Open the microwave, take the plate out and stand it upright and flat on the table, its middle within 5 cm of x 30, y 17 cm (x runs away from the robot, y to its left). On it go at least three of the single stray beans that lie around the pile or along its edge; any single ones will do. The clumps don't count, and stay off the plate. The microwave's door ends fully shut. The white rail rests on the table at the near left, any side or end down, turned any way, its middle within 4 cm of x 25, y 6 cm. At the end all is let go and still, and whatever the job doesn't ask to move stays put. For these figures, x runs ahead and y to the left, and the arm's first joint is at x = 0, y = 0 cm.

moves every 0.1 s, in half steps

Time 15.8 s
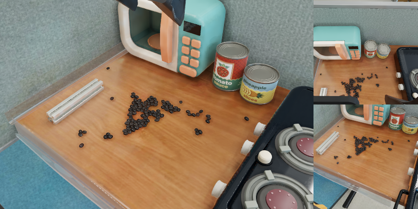C542 R497543343548564560579499438074

R485514507495500503472
R472526512490498508472
R453546520483500514486
R442566523476500520507
R441578519470504521500
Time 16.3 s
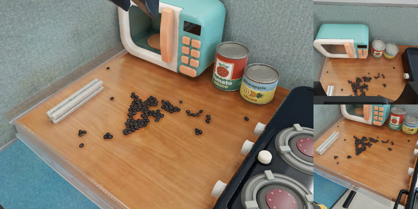C542 R490545348543567560581500442045

R439588509464506524500
R438588505464508524500
R436586506464506524500
R434586506462506523500
R434586506462506523500
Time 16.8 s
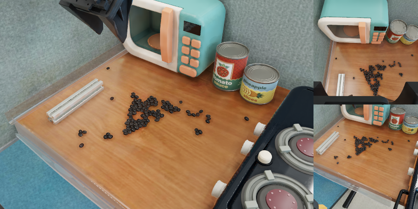C542 R478558355533580550583501444045

R433582504462506523500
R433582502462506523500
R433582502462506521500
R433580502462506521500
R438580499463506518500
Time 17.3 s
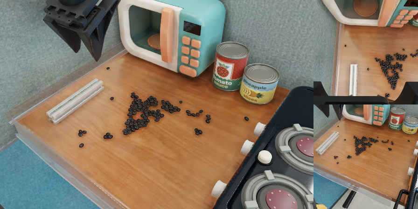C542 R466570361523590536583502445045

R446576495467506516500
R455568491470504515500
R461560490474504512500
R467548489478504511500
R473546488481502508500
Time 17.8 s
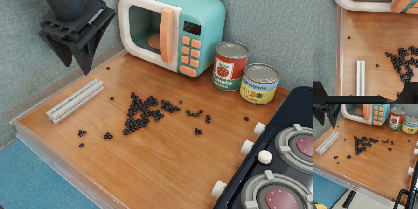C542 R460578363519594527582500443045

R479542486483502508500
R483544487485502507500
R485546489485502507500
R485546489487500507500
R484548491487500507500
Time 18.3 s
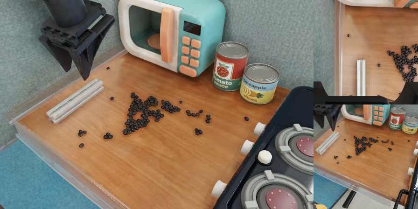C542 R459581364518595525582499443045

R484546493489500506500
R484544491489500506500
R483540489489500506500
R483538487489500506500
R482538485489500506500
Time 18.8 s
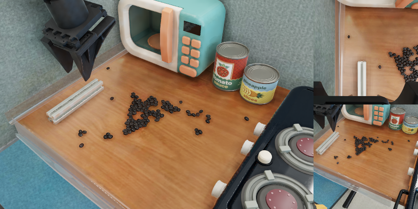C542 R459582364518595525582500443045

R482538485489500506500
R482538485489500506500
R486536483489500505500
R490526484491500504500
R496510491
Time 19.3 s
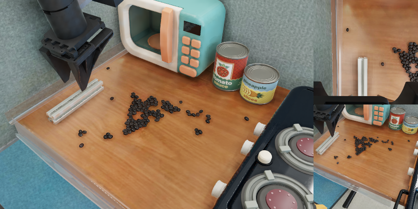C542 R457587363516597521582499443045

hold
hold
hold
R500516502
R499534504
R497546507
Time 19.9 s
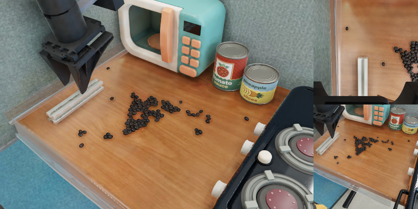C542 R457589362515597520582499443045

R498550511
R499540515
R502530518
R501516516
R503510512
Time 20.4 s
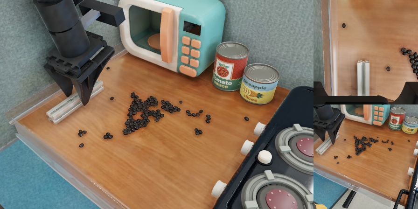C542 R457596363515597519582499443045

R502504508502500500460
R501504504500500500460
R500504502500500500470
R500504502500500500482
R502504502500500498482
R502504502500500498482
R502484502
R500464502
R500448502
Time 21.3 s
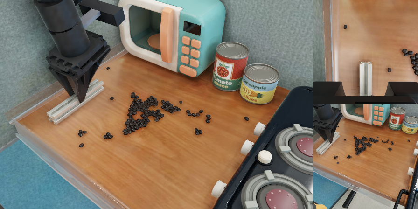C542 R457596364515597520582499443019

R500434502
R500440502
R499452496
R500458500
R500458502
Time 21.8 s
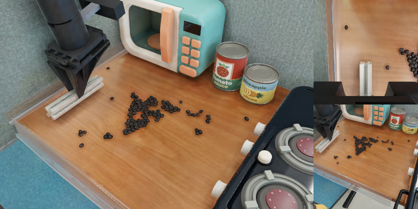C542 R457593364514597518582499443019

R500458502
R501458504
R501462506506500499490
R502466510508500498490
R503472512510500498490
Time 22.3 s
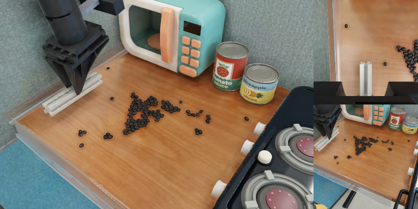C542 R456589363514597518582499443019

R503482512508500498490
hold
R501514496
R501516494
R501516494
R501514496
R501514496
R501514496
R501514496
R501514496
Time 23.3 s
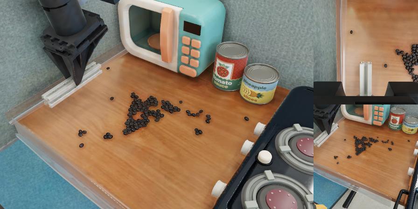C542 R457586365515597521582500443019

R501512496
R501510496
R501506496
R502504498
hold
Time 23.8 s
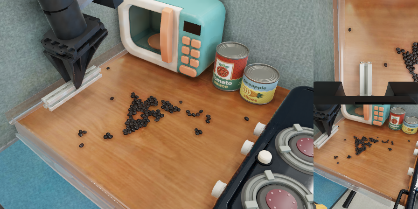C542 R456588364514597520582499443019

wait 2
R512500489502506500490
R522500477500514500490
R536498457500526500490
R552486446504536499490
R562476439509544496490
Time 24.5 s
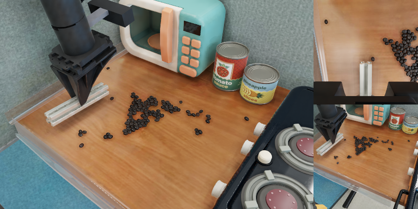C542 R461592356515598512574497433019

R563466441513546495490
R562466446513546493490
R560472446511546495490
R558476446511544495490
R551478452509540496490
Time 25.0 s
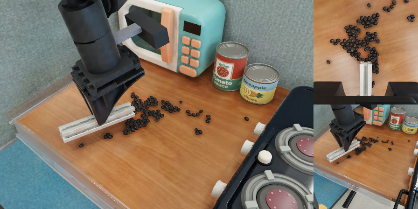C542 R472591342520598508551497414019

R541478462509532494490
R531482475509524494490
R524488480509518494490
R521492485509516496490
R519490492509512496490
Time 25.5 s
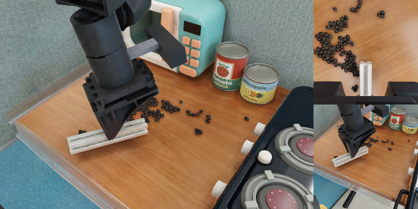C542 R477592335521598505538496407019

R516490499509508494490
R511490506511504494490
R510494506509502494490
R510496506509502494490
R511496506509502494490
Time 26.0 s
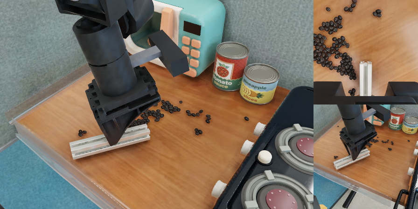C542 R477595335522597505536497407019

R511492506509502496490
R510488506507502496490
R510486506507502496490
R508486507507502496490
R507486505505502497490
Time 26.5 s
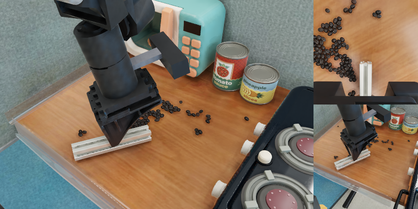C542 R478595335523597506535498407019

R507486505505502497490
R505486503505502497490
R505486503505502497490
R503488503
R502494502
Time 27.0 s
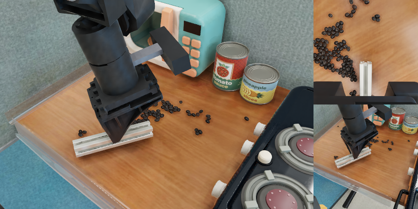C542 R479593335524597508535499406019

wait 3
R500510498497500503490
R499518494493500504490
R498524492491500506490
R496530491487500507490
R496528491489500506490
R496522493491500506490
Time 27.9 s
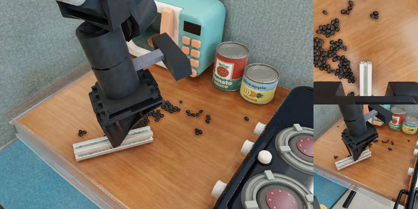C542 R479595335523597506534498406019

R497514497495500503514
R497514497495500503514
R497514497495500503514
R497514497495500503500
R497512497
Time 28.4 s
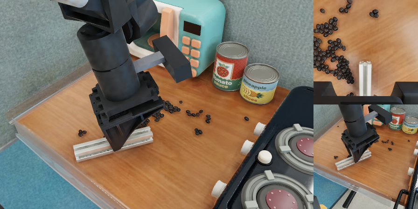C542 R478596334522598504534496406032

R498508498
hold
R500474502502498500500
R498446502505498497500
R508414527512490489515
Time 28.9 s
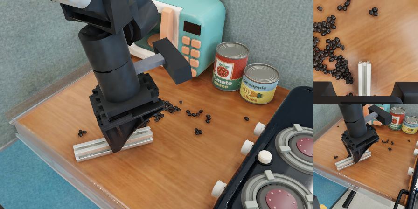C542 R479596334521598504534496406036

R517382551519482484515
R526386570520474479506
R524406573516468480500
R516432562510466481500
R515446558504466483500
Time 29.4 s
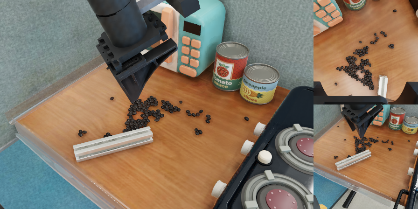C542 R485578349532592521544505410046

R518452564504466483500
R521454569504464483500
R524450571508464480500
R525448576510464479500
R526446580512464479500
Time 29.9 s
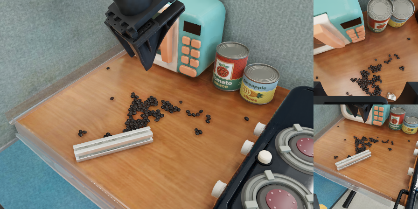C542 R490571361536588531559504420046

R527446586513464477500
R526444589513462477500
R523446587514464479500
R513458567511470483500
R509466559510474488500
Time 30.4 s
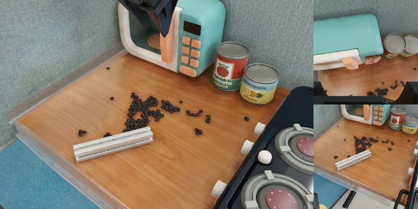C542 R497564374541581542571501429046

R504474554508474490500
R505476558508476490500
R502476557508476492500
R495478544509480494500
R492484541507482496500
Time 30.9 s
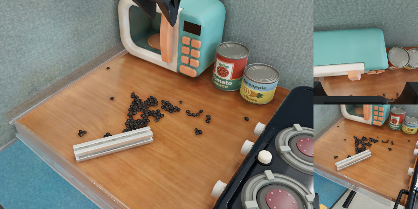C542 R500562380542578546575498434046

R491492535505484497500
R492496537506486499500
R492498537506486499500
R492498537506486499500
R492494539508486498500
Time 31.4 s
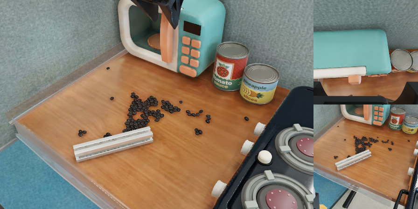C542 R501565382542578546576498436046

R491490535508488498500
R488486531508488498500
R488484527508488498500
R488482527508488498500
R485484526506488499500
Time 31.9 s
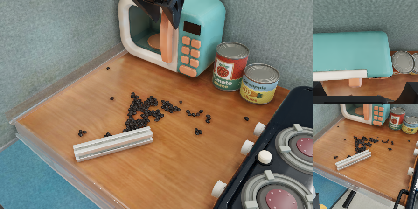C542 R501565384542578547577498436046

R485484524506488499500
R486486521506490499500
R492492512504492499500
R499496504
hold
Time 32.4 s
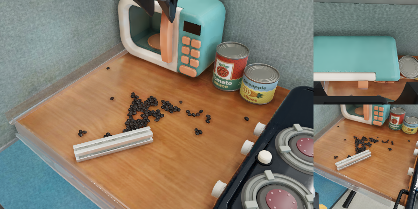C542 R499564387539576552580499440046

hold
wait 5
R506510507
R510522516
R513530522
R513536522
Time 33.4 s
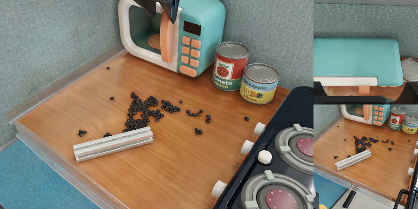C542 R500566389539576552580499441046

R510532516
R510524516
R506512511
R504506507
R501504504500500500460
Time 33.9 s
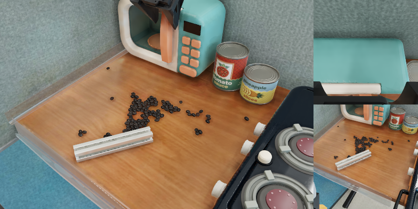C542 R501569391539576552580499441039

R502504502500500500460
R502504502498500500469
R500506500498500500484
R500506500498500500484
R502506500498502500484
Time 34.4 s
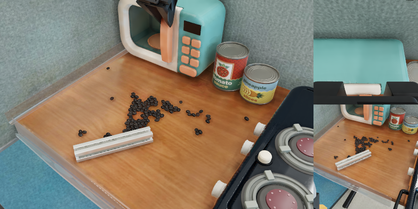C542 R501569392539576552581499441017

R494506491498510500490
R484506485498518500490
R478506476498526502490
R472508467498536502490
R464508459498540502490
R459508454498542502490
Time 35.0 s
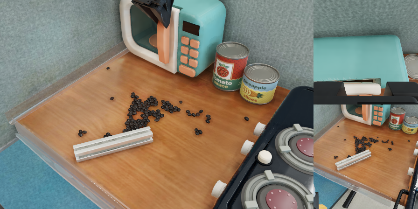C542 R499569390546575548573499431017

R455506453499542504490
R453506455497544505490
R450506458499544504490
R448506458499544504490
R446506461498542502490
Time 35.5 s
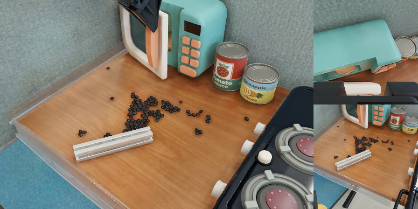C542 R493569386555576536556499417017

R447506464498540502490
R456506469500532502490
R459506472500528502490
R462506476498524502490
R462506478499524504490
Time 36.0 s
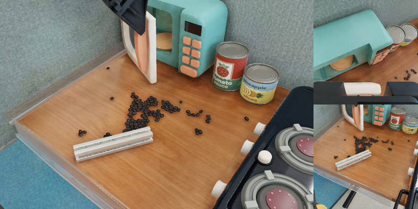C542 R488569384560575527542499409017

R467504479499520504490
R467504481499520504490
R468504483499520504490
R468504483498520502490
R472504484498516502490
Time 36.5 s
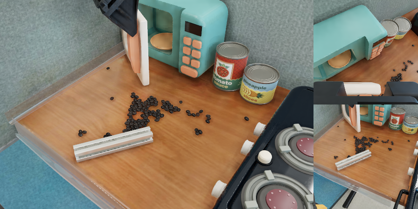C542 R484569383563575521532500405017

R479504486498512502490
R483502487497508503490
R485502489497506503490
R487502488497506503490
R487504487
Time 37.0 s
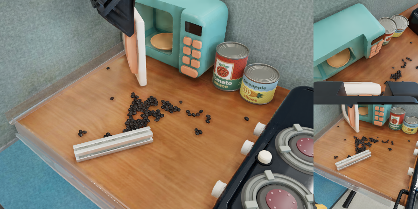C542 R483569382563575519529500404017

R487504488
R492502490
R494502491
R496502491
R496502493
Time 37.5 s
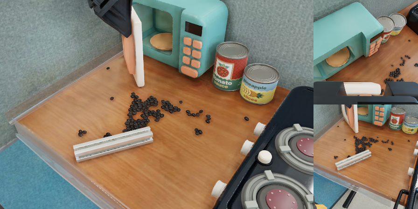C542 R482569382564575518527500404017

R496502493
R499502494
R499502494
R499502494
R499504494
R499502494
R499502494
R499502494
R499502494
R499502494498498500518
R499502494498498500518
R499502494498498500518
R505498503
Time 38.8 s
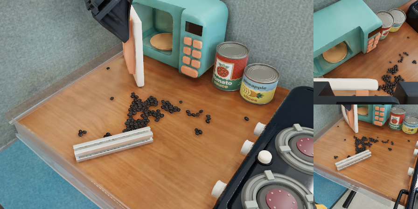C542 R481570380561578516528498404035

R508494508505500497500
R508494510507500496500
R493474508507502496500
R477452507509504496500
R476448493524510499500
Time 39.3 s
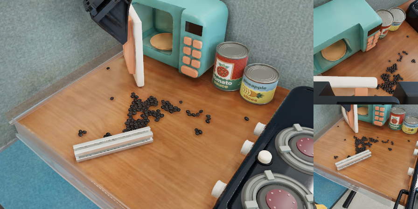C542 R479571379561578516529497404034

R481448478539516502500
R496458462550522505500
R506470470559524510500
R515480493566524512500
R521486504569526514500
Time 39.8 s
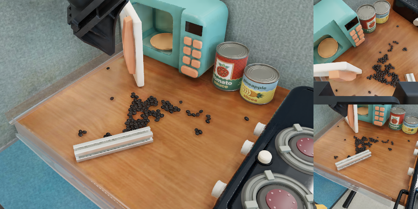C542 R476570366559577525519516403034

R526484515571526515500
R527480523571524515500
R536478533571522517479
R542480540570522520479
R548482551570520521492
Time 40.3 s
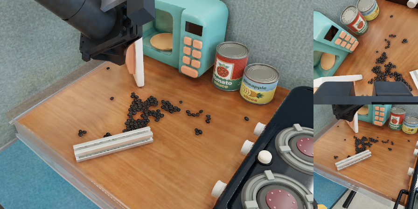C542 R482575362555574538501545411010

R551484556568518522509
R554482560568518522500
R556482561566518522500
R556488561564516523500
R558498557563516525500
